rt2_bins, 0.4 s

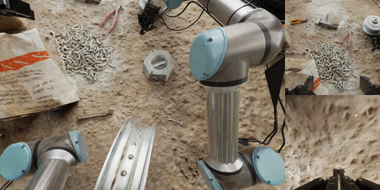R 671 12 46, -27 33 -90, -72 -69 -4, 6. L 382 343 450, 51 0 -86, 1 -100 1, 88. Camera 72 3 770, 29 0 -96, 2 -100 0

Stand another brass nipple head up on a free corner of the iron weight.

0 121 123 138 90 90 151 255 128 128 128 128 128 128 0
